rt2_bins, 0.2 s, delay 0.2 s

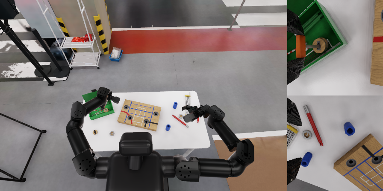R 430 -385 206, 34 25 -91, 79 45 42, 70. L 573 322 102, 3 26 -97, -98 21 2, 50. Camera -108 -42 1327, 55 -1 -84, -2 -100 -1

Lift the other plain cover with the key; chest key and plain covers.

0 128 128 128 128 128 128 66 128 128 138 128 128 128 235
